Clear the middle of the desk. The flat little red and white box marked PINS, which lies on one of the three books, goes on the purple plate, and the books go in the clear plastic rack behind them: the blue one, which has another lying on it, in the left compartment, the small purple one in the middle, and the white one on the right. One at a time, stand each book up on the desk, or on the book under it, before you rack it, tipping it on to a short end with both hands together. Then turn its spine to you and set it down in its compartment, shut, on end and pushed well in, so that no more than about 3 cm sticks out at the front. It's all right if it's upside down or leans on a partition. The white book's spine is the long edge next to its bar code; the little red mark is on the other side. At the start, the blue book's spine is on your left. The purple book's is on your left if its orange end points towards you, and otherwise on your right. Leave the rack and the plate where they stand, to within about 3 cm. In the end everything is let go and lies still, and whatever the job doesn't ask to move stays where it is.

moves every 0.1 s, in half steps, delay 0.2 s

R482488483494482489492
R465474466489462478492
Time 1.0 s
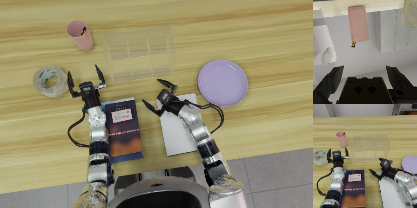C575 R499670307424528558443513419084e553654239 L442659322467488593407489465085e465653236

R451466452484450471489
R447472446482448469492
R448486442480448469494
R450496440480450469500
R452506440478450468500
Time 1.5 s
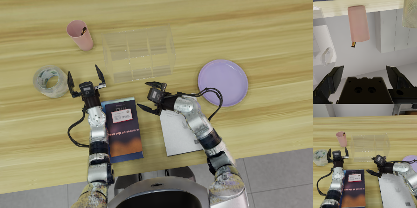C575 R490664299417548528476515404070e553649250 L442659322467488593407489465085e465653236

R454514443476450468500
R463518452478454470500
R470518459482460473500
R482514473487472482500
R487508482490482488500
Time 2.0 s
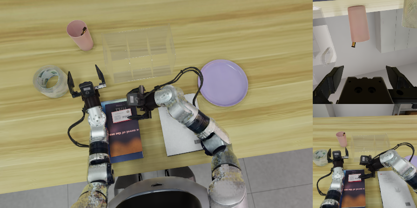C575 R480665288427568491515503401069e547641262 L442659322467488593407489465085e465653236

R493502491493492495500
R496496497
R498494502
R497492504
R497492504
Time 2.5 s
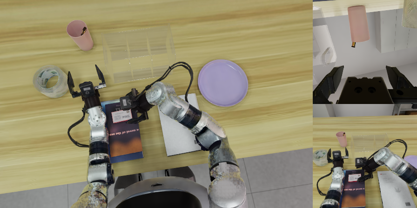C575 R479667285433572482523498403069e544638265 L442659322467488593407489465085e465653236

R497490504
R497490504
R497490504
R497490504
R497490504
R497492504
R497492504
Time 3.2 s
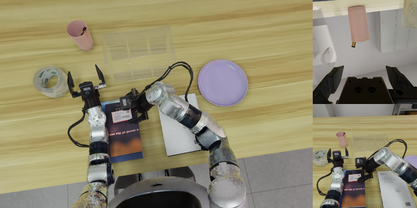C575 R479667285433572482523497403069e543638265 L442659322467488593407489465085e465653236

R497494504
R499494504
R499494504
R497494504
R499494504
R499494504
R497492504
R497492504
R497494504
R499494504
R499494504
R497494504
R497494504
R486516502
R472538500
R472548500502502502491
R480546501502502500491
R491528505504502501491
R497512506502502500495
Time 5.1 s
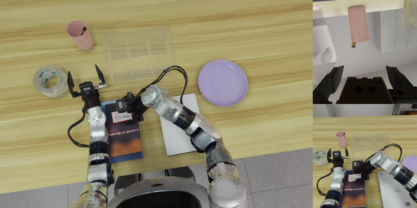C575 R474674284432570481524496403061e540640264 L442659322467488593407489465085e465653236

R501502506
R501500506
R499500504
R499500504
R499498504502502500460
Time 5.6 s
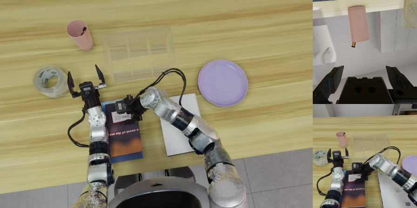C575 R473675284431570481524497403057e539640263 L442659322467488593407489465085e465653236

R501500504502502500460
R499500504502502500460
R499498504500500500468
R499498504500500500468
R501500504500502500468
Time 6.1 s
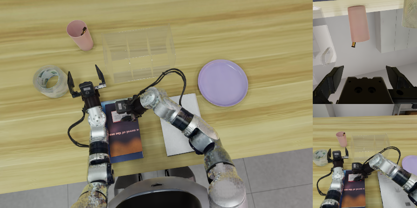C575 R473675284431570481524497403032e540641263 L442659322467488593407489465085e465653236

R522478513502516498490
R541458520500530500490
R570454533502540502490
R585464539501542504490
R604478546502542502490
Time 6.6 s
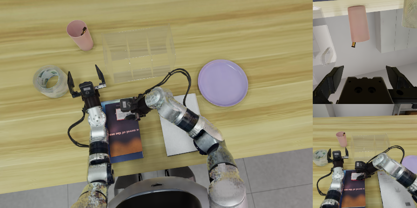C575 R479673286431572488513497401032e544641262 L442659322467488593407489465085e465653236

R610484547501540504490
R618488552501540504490
R618490552503540505490
R619490554503540505490
R621490554503540505490
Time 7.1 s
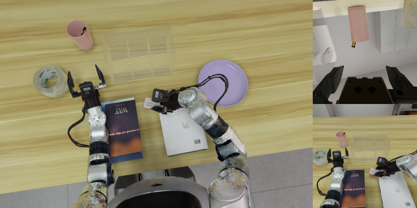C575 R507672296432573513478497402032e561643255 L442659322467488593407489465085e465653236

R623490557503540505490
R627494555503540505490
R630496554503542505490
R631496554501542504490
R628502551502542502490
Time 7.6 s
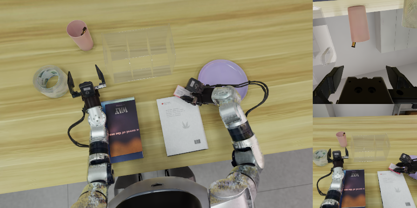C575 R534672307439572533451498413032e570640249 L442659322467488593407489465085e465653236

R626510549502542502490
R613524543502542502490
R603536540502544500490
R586546531502540498490
R571552525502534498490
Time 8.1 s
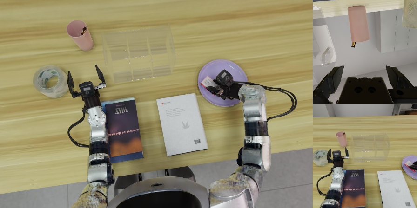C575 R556676316448571547430496429032e572638249 L442659322467488593407489465085e465653236

R550544516502522498490
R535534509500514498490
R524522504501508496490
R518514503501506496490
R512506502
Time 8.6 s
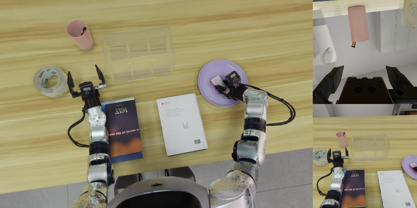C575 R566686320458571556417495444032e569638253 L442659322467488593407489465085e465653236

R508500503
R508496503
R508496501
R508496501
R508496503
R508496501
R508498501
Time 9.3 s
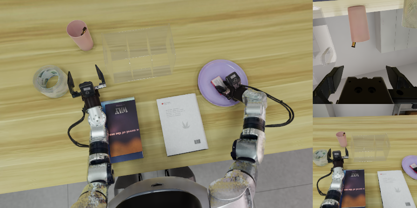C575 R567687320459571557417496444032e569638254 L442659322467488593407489465085e465653236

R508498501
R508498501
R508496501
R508496501
R508498501
R508498501
R508498501
R508498501
R508498501
R508498501
R508498501
R508498501
R506498501
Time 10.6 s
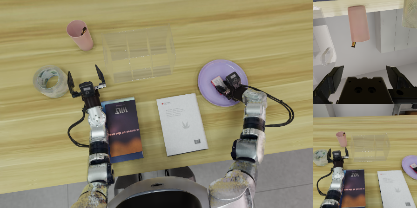C575 R567687320459571557417496445032e569638254 L442659322467488593407489465085e465653236

R506496503
R506494503
R506496503
R506496503
R506496503502500498522
R506496501502500498522
R506496501502500500518
R506496501
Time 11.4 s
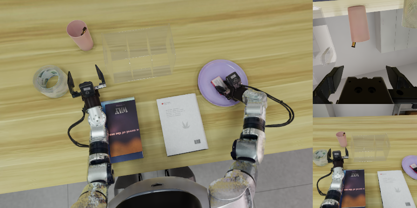C575 R567687320459571557417496445043e569638254 L442659322467488593407489465085e465653236

R506498501
R506496501
R506496503
R509480497
R511464494
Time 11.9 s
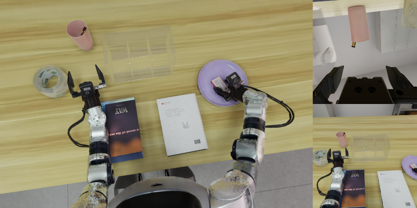C575 R567688320459571557417497445053e569638254 L442659322467488593407489465085e465653236

R512444490
R509428491
R464438481495502507493
R418454470486502512493
R388464463482504513487 L507506477482510487485
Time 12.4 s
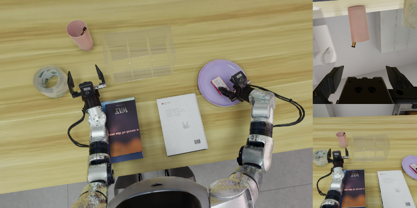C575 R569680317460572556417497444052e573638249 L442659322467488593407489465085e465653235

R387466461482504513491 L515514452463520476485
R389468457480504513487 L523506439454528467477
R393472456478504513491 L531498444453532465484
R391472456478502513487 L531506440451532464478
R394476454478502511491 L528514433449530464485
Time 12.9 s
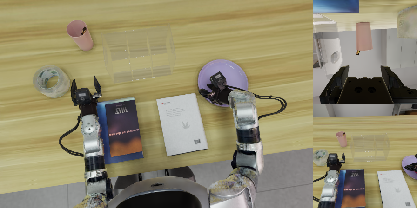C575 R542671309452574547417480447031e568643248 L445663312480516597402497481056e463656224

R396484454478502511487 L527522429447530464478
R383488444475496517491 L525524427447528462484
R373498445475496520489 L523528427447528462477
R378506448477498519493 L523532429447528462484
R396518454478498515489e460516498 L520534432445528463481
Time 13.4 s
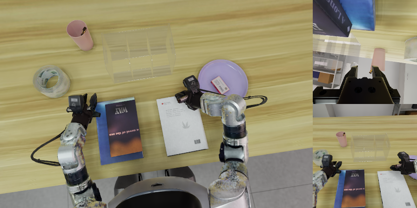C575 R521669302449577539417468453013e561645253 L451666300508550586401517499024e455654222

R405522462478500513492e474510496 L520536436445528463488
R422524468480500511500 L516532446448524466500
R429520471482500511500 L513528453454522469500
R456514481487500508500 L513518468467516475500
R472512488491500505500 L507512477477510480500
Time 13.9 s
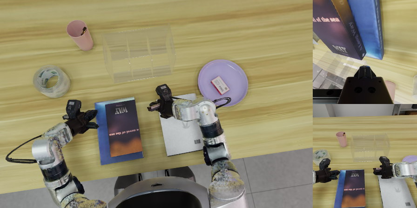C575 R499672293440575527422452459000e551649253 L455672287538573556409541508000e445647226

R487506494 L506506489488504488500
R491502495 L499502496495500495500
R495500495 L498498500
R496500497 L496496501
R496500497 L496494501
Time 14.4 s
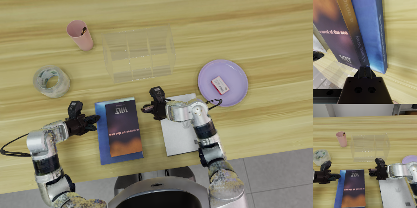C575 R494674291438575524423448462000e548649252 L456675283549576543414551508000e440642227

R496500497 L496494501
R496500497 L496496501
R496500497 L496494501
R496500497 L496494501
R496500497 L496494501
R496500497 L495496503
L493496503
R496500497 L496496501
L496496501
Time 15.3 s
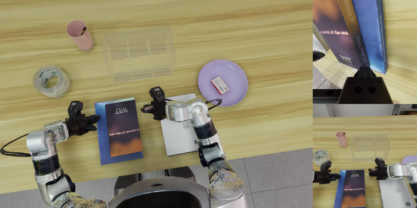C575 R494674291438575523423448462000e548649252 L457675283549576543414551508000e440642227

L496496501
L496496501
L496496501
L496496501
L496496501
L496496501
L496498501
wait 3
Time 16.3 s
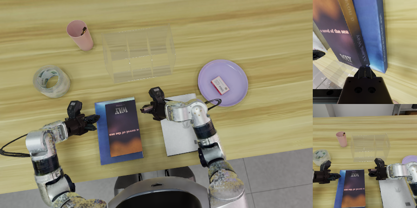C575 R494674291438575523424448462000e547650252 L456674283549575543415551508000e440642227

R500520500 L494520501
R498538500 L495536503500498498500
R498538500498502498500 L500536502
R496534499 L504534501
R492532497 L510534499
R492526497 L510528499
R484514496 L518516503e502504498
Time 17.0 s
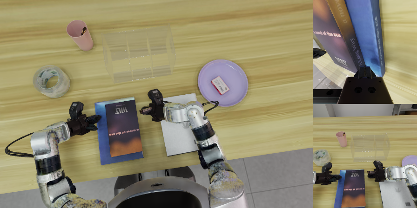C575 R492680291437574522424447462000e547650251 L456679284550574544415553507000e441643226

R479506495 L524508502e504504501
R479504495 L530502500
R482502497 L526500502
R480500497 L526500502
R476498496 L532496503
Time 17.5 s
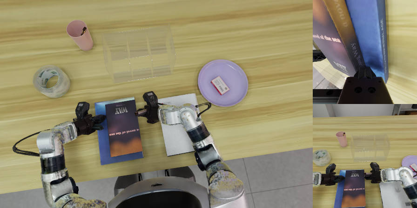C575 R488682290437574522424447462000e545651251 L460682285549575544414551507000e442644226

R477496494 L534496501501504494500
R475492494 L536492501501506492500e502500502
R471488490499496506500 L540490500501506490500e498498502
R472486488499494506500 L542490500502508488500
R472486488499494508500 L542490500502508486500
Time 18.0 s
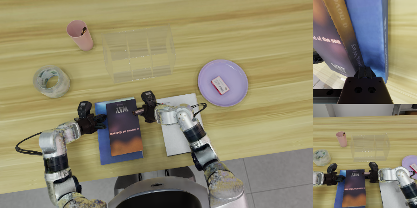C575 R488683291442577525420451465000e543651251 L460683286543578545412547504000e443645227

R472486486499494510500 L542490500502508484500
R470486483499492510500 L542490502502508484500
R470486483499492510500 L540490500502508484500
R470486483499492510500 L540490500502508484500
R470486483498492512500 L540490500502508484500
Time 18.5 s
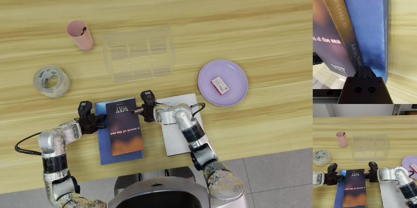C575 R488683292443578526419453465000e542651251 L460682286542579545411545503000e443645227

R470486481496492512500 L540490500502510484500
R470486481496492512500 L540490500502510484500
R470486481496492512500 L542492500502510484500
R470486481496492512500 L542490502504508484500
R470486481498492512500 L540490502504508484500
R470486481498492512500 L538490502504508486500
R470484481498492512500 L540490500502510486500
R468464485512488516500 L538470502518510487500
R464442486525486520500 L536448503532510489500
R455426493537480524500 L531430511544508488500
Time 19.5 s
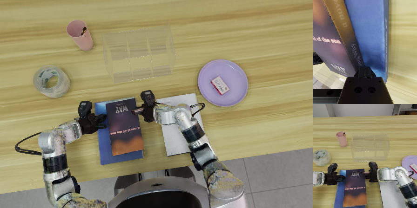C575 R488683292443577528419453465000e543651251 L460682285541579546411545503000e443645225

R449422503541478526500 L523422520550506489500
R442426508541474526500 L519424525552504492500e494498461
R438428509538472528500 L514426528552504494500e497498465
R434430508538468528500 L511428532551502495500
R434432508538466528500 L511432532551502497500
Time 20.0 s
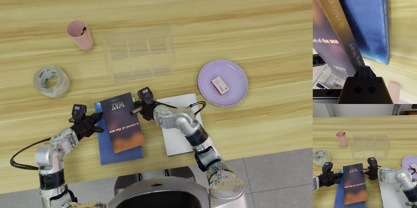C575 R484673296435564542426460446000e546650251 L458673287538565566409540513000e442645217

R433436504536464528500 L510434528551502499500
R436440498536462528500 L513436524550502501500
R438442493536462530500 L515438520550502503500
R443444489536462530500 L516440516549504507500
R452444481536464528500 L521442509549506509500
